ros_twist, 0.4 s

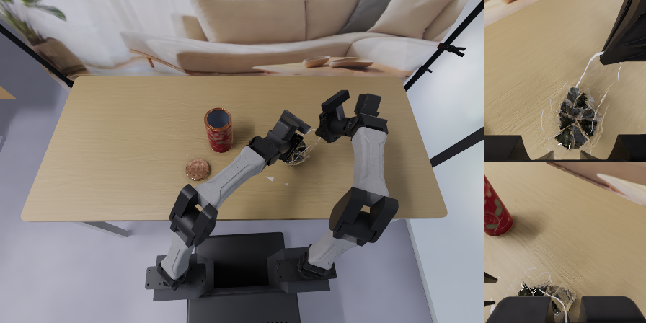R 433 -294 173, 59 46 -66, 59 -81 -3, 3. L 390 -172 135, 51 -52 -69, -71 -70 0, 31. Camera -6 5 905, 42 -3 -91, -5 -100 1

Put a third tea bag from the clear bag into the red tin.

right_twist: {linear: {x: 0.021, y: 0.000, z: -0.002}, angular: {x: 0.00, y: 0.00, z: -0.25}}
right_gripper: {position: 0.001}
left_twist: {linear: {x: 0.000, y: 0.000, z: 0.000}, angular: {x: 0.00, y: 0.00, z: 0.00}}
left_gripper: {position: 0.031}
